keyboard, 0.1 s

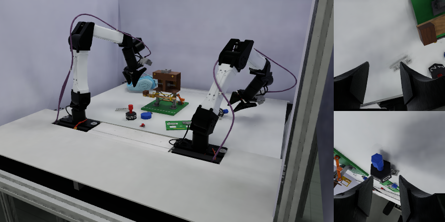R 330 459 1252, -39 86 33, 35 47 -81, 43. L -189 386 1444, 23 94 23, 63 4 -78, 52. Camera 513, 0 36 93, 100 0 0

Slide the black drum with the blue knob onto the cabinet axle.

R> x1
